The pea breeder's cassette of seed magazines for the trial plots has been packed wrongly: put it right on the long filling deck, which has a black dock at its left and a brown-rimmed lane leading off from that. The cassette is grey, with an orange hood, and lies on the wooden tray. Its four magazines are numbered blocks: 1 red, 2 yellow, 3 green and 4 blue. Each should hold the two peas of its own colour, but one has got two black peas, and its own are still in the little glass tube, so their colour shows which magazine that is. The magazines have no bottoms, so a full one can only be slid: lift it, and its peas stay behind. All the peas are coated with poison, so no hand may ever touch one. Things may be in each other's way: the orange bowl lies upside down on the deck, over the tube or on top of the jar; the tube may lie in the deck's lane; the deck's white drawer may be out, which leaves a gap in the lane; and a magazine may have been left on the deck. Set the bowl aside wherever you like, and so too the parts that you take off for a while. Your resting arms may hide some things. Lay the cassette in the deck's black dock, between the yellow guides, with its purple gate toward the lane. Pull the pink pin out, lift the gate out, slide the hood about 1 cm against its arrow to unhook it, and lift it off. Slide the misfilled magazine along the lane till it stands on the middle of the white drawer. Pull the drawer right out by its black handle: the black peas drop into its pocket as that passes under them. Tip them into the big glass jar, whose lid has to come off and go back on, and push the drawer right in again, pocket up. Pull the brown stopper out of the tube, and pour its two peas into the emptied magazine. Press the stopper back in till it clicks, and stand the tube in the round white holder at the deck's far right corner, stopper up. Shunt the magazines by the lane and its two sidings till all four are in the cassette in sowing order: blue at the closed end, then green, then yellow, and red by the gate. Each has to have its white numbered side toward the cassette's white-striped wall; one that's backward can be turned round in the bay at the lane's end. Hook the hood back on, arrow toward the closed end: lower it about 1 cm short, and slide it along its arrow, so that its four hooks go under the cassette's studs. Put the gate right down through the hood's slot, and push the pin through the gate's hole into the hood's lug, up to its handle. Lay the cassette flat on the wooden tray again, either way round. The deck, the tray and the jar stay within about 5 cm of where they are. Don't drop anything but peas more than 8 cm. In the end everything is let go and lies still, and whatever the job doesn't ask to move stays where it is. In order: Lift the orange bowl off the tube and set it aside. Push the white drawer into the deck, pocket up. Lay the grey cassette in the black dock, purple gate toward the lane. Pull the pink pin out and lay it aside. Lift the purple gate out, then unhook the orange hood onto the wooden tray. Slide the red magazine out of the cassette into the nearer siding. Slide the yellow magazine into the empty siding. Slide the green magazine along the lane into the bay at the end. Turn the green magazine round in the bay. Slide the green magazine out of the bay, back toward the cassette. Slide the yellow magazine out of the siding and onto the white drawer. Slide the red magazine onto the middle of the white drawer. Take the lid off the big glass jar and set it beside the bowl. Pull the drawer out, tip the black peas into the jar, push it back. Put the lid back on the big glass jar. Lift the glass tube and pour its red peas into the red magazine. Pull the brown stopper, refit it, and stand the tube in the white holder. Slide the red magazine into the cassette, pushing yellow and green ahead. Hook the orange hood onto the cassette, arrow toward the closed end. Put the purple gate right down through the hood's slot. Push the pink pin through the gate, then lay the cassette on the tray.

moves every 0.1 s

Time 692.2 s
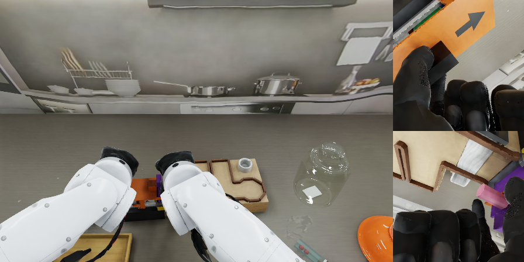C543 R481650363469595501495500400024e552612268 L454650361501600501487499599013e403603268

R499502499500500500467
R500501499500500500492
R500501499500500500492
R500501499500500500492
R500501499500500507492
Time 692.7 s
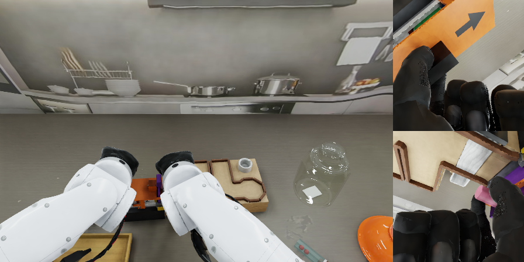C543 R481650363467594502495500400012e552613268 L454650361501600501487499599013e403603268

R501501499499500514492
R504501500499501509492
R504501501
R502501501
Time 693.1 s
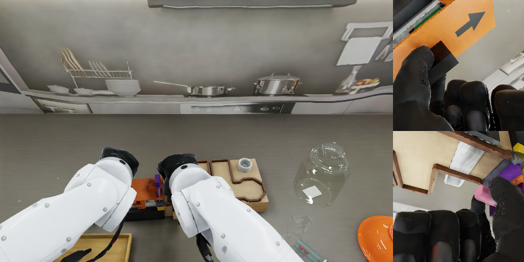C543 R481650363458591501495498400012e554614265 L454650361501600501487499599013e403603268

R502501501
R503501501
R503501501
R502501501
R502501501
R502501501
R503501501
R503501501
R502501501
R502501501
R502501501
R502501501
R502501501
R502501501
R502501501
R502501501
R502501501
R505500501
R508500501
R508500501
R509500502
R508500501
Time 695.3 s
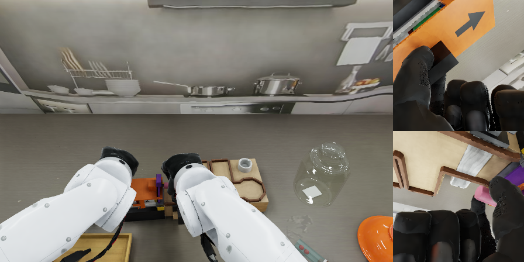C543 R483650363458591501494498400012e555614265 L454650361501600501487499599013e403603268

R506500500
R503500500
hold
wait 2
R511500501
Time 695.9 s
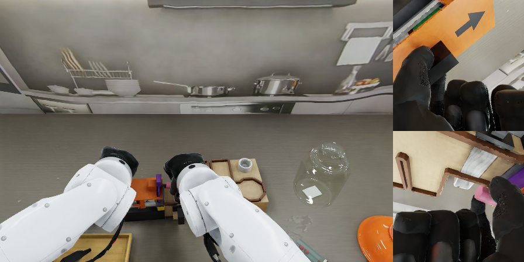C543 R485651363458591501494498400012e557614264 L454650361501600501487499599013e403603268

R522500501
R525497489500500498493
R520494476500499497493
R514493473501499497493
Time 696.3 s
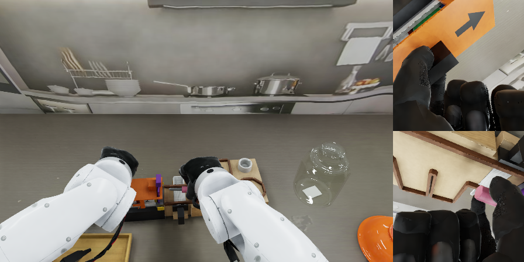C543 R495649359461592501494499400012e565614259 L454650361501600501487499599013e403603268

R513499471501499497493
R513503467500499497493
R514506464500499496493
R506503477
